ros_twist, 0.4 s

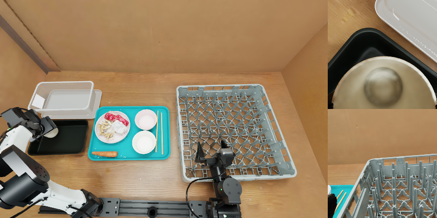R 242 -226 195, 99 13 -4, 12 -99 -11, 98. L 329 558 87, 40 33 -86, 65 -76 1, 72. Camera 52 -38 842, 47 1 -88, 3 -100 0

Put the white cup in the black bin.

right_twist: {linear: {x: 0.000, y: 0.000, z: 0.000}, angular: {x: 0.00, y: 0.00, z: 0.00}}
right_gripper: {position: 0.098}
left_twist: {linear: {x: -0.001, y: -0.002, z: -0.018}, angular: {x: 0.01, y: 0.00, z: 0.00}}
left_gripper: {position: 0.031}
